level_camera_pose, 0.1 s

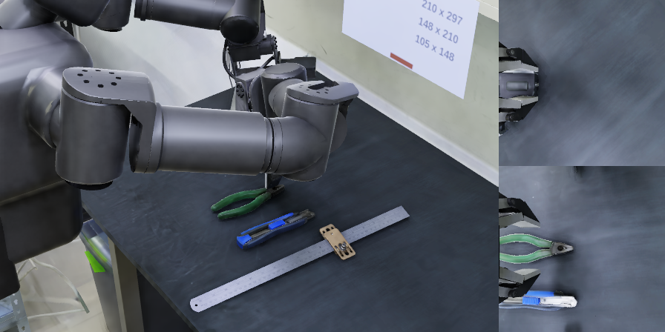R 26 958 1215, 0 100 -1, 52 -1 -86, 60. L 41 996 1429, 17 99 -2, -9 0 -100, 36. Camera 1020, 0 61 79, 100 0 0
R507740554500600499552499414060 L510749607517599498491500400036

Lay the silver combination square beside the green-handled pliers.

R507740554500600500552499414060 L511745608518598499491501400021
